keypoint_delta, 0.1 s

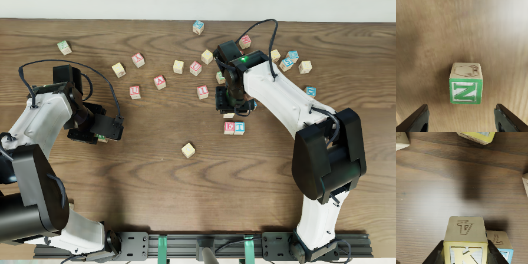R 108 716 319, -3 100 5, 100 3 2, 29. L -284 729 252, -2 100 7, -17 6 -98, 53. Camera 787, 2 95 32, 100 -2 0

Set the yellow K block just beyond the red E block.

R504522504512501490491500489 L500518504503497485504503494
